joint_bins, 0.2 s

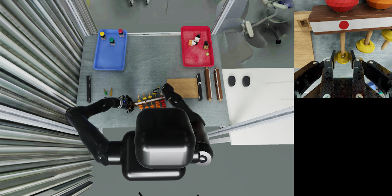R joints -32 -8 44 -76 -128 -26 -61, 458 -58 27, 41 21 -89, -24 96 12, 33. L joints -54 40 -101 -86 -42 -16 -11, 334 126 16, 14 -60 -79, 97 24 0, 21. Camera 8 14 1247, 30 2 -96, 1 -100 -2

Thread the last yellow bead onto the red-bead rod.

131 127 129 123 129 126 127 0 128 128 128 128 128 128 128 0
